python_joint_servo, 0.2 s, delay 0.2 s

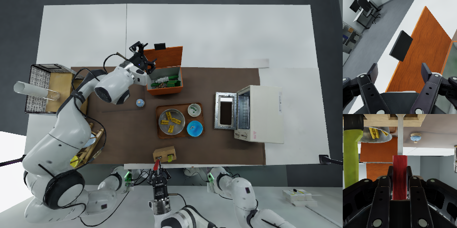R joints 95 -10 -5 -140 -78 111 -53, 199 64 212, 90 17 -40, -19 98 -1, 22. L joints 2 32 -34 -87 37 179 26, 814 90 338, 79 -43 -43, -60 -48 -64, 76. Camera 435 -17 874, 9 0 -100, 0 -100 0
right.servo_j([1.657, -0.167, -0.089, -2.449, -1.358, 1.943, -0.931])
right.gripper.move(0.022)
left.servo_j([0.027, 0.552, -0.590, -1.516, 0.639, 3.124, 0.454])
left.gripper.move(0.076)

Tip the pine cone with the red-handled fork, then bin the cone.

right.servo_j([1.650, -0.108, -0.088, -2.435, -1.381, 1.951, -0.878])
right.gripper.move(0.000)
left.servo_j([0.027, 0.552, -0.590, -1.516, 0.638, 3.124, 0.454])
